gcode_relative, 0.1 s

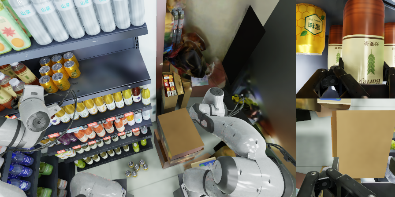R 374 -368 -296, -1 -1 -100, -21 98 0, 89. L 423 583 107, 70 60 -38, -65 76 0, 62. Camera -86 8 740, 55 -2 -84, -8 -100 -3

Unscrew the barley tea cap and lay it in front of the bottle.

T2 G91 G1 X-5.0 Y-1.7 Z0.2 A-0.1 B0.0 C-0.9 S22.6
